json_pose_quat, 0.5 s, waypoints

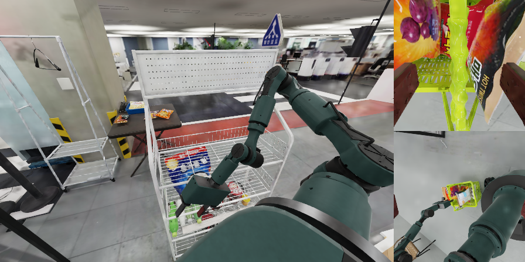R 310 -168 953, 18 57 -80, -25 -76 -60, 86. L 109 506 336, 0 -1 -100, 0 -100 1, 56. Base. Head -39 32. Camera 93 -34 1437, 67 -53 -51, -63 -78 -1
{"right": {"position": [0.310, -0.168, 0.953], "rotation": [0.311, -0.937, 0.148, -0.049], "gripper": 0.086}, "left": {"position": [0.109, 0.506, 0.336], "rotation": [0.003, 1.000, 0.001, 0.000], "gripper": 0.056}, "base": [0.000, 0.000, 0.000], "head": [-0.680, 0.551]}

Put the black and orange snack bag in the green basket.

{"right": {"position": [0.310, -0.169, 0.953]}, "left": {"position": [0.109, 0.506, 0.431], "rotation": [0.003, 1.000, 0.002, -0.004]}, "base": [0.000, 0.000, 0.001]}
